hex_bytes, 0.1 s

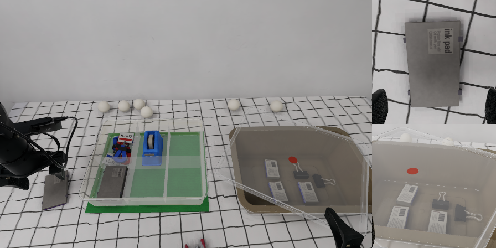R 293 401 163, -10 33 94, 99 -3 12, 100. L -345 472 280, -3 99 10, 96 1 28, 74. Camera 546, -2 73 69, 100 3 0

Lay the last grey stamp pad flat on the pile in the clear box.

800800800800800800000805801801800800800434
